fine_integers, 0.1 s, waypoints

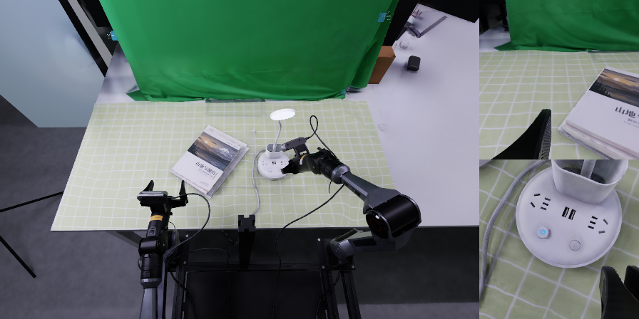R 294 -149 106, 39 18 -90, 42 -91 0, 12. L 180 299 167, 98 2 -21, 2 -100 -1, 100. Camera -166 41 983, 48 1 -88, 2 -100 0
29359,-14940,10581,-29064,-6330,-6512,1182,17982,29892,16680,-24304,-180,-19623,9980

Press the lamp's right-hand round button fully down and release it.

30116,-12923,8181,-29443,-6659,-5091,0,17982,29892,16682,-24304,-180,-19624,9980
